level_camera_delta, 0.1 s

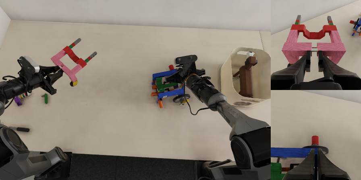R 191 753 391, -14 72 68, 98 -1 21, 4. L -302 675 346, 57 52 64, 74 1 -67, 28. Camera 878, 0 93 37, 100 0 0

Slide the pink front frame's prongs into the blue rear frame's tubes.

R500500500500500500496 L463455515516483513472
